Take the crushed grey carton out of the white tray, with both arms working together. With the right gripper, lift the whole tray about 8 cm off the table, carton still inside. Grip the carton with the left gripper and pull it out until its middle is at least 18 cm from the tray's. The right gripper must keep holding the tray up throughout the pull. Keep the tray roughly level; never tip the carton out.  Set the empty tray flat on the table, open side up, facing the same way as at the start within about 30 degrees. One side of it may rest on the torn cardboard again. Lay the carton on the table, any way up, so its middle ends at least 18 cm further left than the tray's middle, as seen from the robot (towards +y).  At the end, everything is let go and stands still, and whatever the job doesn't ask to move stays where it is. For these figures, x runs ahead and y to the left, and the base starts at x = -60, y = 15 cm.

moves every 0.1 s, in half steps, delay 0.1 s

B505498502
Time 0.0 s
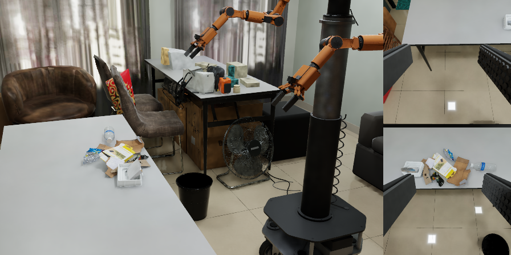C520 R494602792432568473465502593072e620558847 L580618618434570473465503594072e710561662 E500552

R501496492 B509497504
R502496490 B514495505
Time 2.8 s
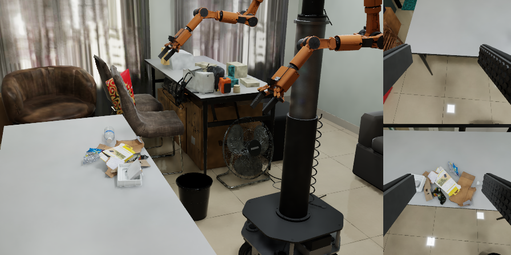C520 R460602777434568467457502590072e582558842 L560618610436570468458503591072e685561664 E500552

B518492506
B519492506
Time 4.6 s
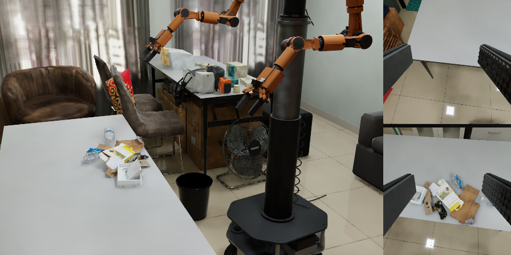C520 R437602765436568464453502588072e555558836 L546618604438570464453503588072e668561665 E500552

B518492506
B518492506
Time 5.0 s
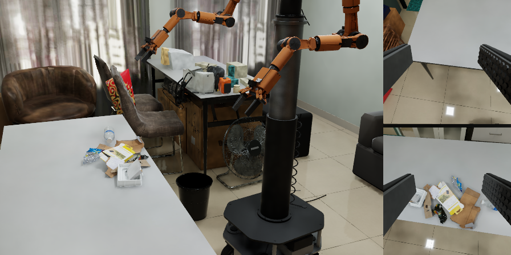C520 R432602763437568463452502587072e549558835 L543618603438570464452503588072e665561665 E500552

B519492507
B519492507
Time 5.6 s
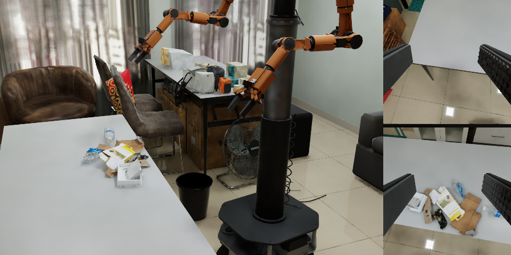C520 R425602758437568462450502587072e541558833 L538618600439570463450503587072e659561665 E500552

B519492506
B519492507
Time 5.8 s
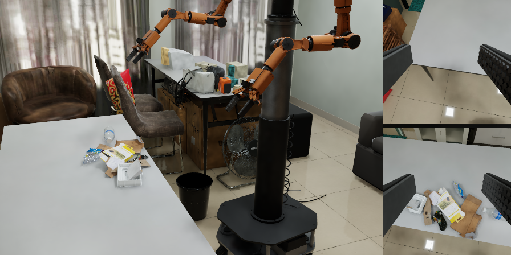C520 R422602757438568462449502586072e538558832 L537618599439570462450503586072e657561665 E500552

B519492507
B519492507
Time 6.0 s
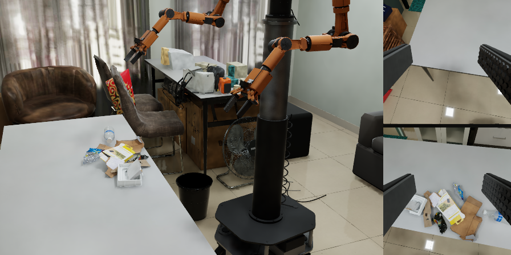C520 R420602755438568461449502586072e535558831 L535618599440570462449503586072e655561665 E500552

B518492506
B518492506
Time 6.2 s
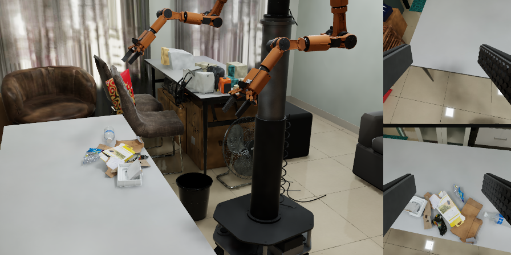C520 R417602754438568461448502586072e532558830 L534618598440570461449503586072e653561665 E500552

B518492506
B518492506
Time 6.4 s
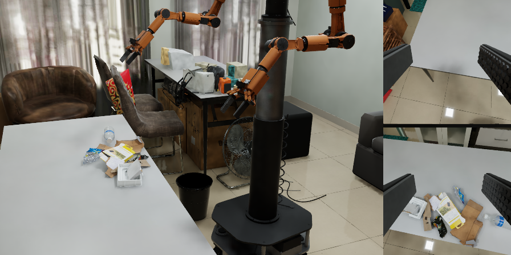C520 R415602753438568460448502585072e529558830 L532618597440570461448503585072e651561664 E500552

B519492506
B519492506
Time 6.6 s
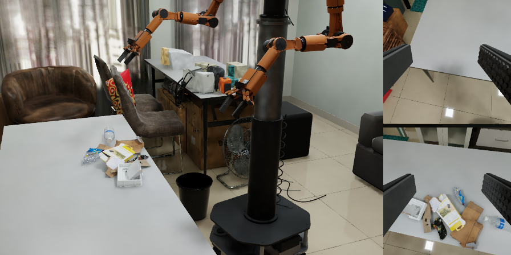C520 R413602751439568460447502585072e526558829 L531618596440570461448503585072e649561664 E500552

B519492506
B519492507
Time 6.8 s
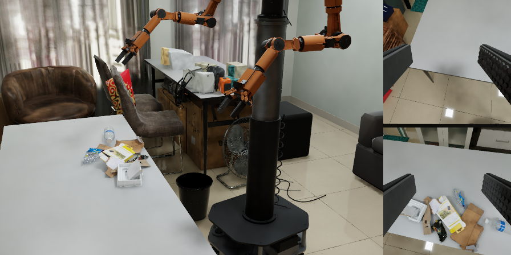C520 R410602750439568460447502585072e523558828 L529618595441570460447503585072e647561664 E500552

B518492507
B518492507
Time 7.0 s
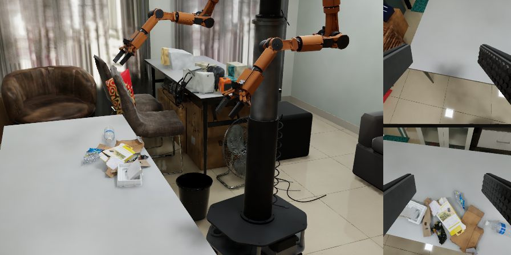C520 R408602748439568459446502584072e520558827 L528618595441570460447503585072e645561664 E500552

B518492506
B518492506
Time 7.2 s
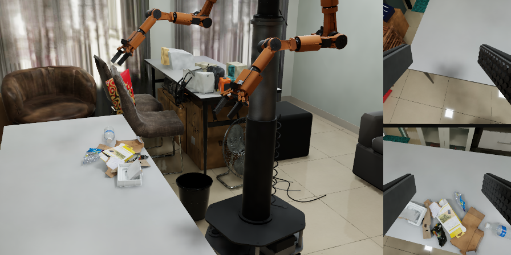C520 R405602746439568459446502584072e517558826 L526618594441570460446503584072e644561664 E500552

B519492506
B519492506
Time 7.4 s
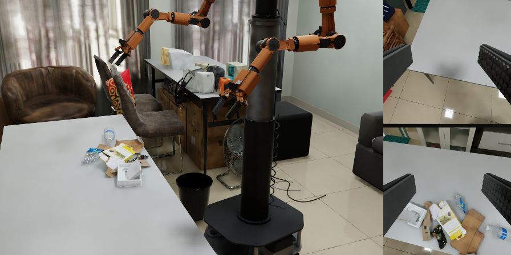C520 R403602745439568459445502584072e515558825 L525618593441570459446503584072e642561664 E500552

B519492506
B519492506
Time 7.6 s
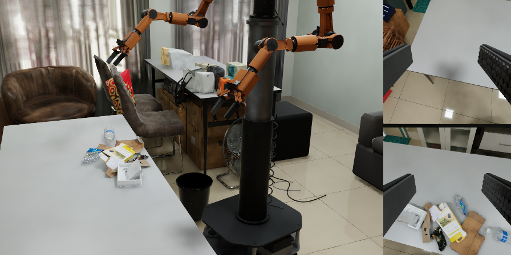C520 R401602743440568458445502583072e512558824 L523618592441570459445503584072e640561664 E500552

B518492507
B518492507
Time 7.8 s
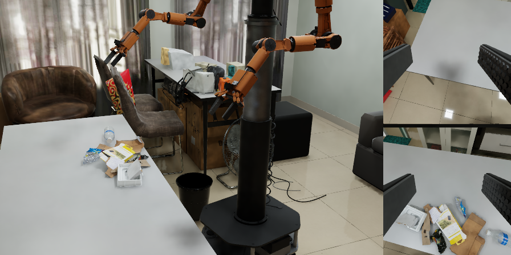C520 R398602742440568458444502583072e509558823 L522618591442570459445503583072e638561663 E500552

B518492506
B518492506
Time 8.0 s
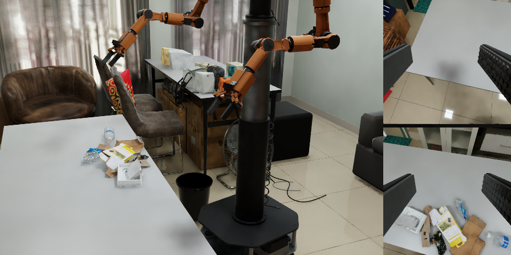C520 R396602740440568458444502583072e506558822 L520618590442570458444503583072e636561663 E500552

B519492506
B519492506
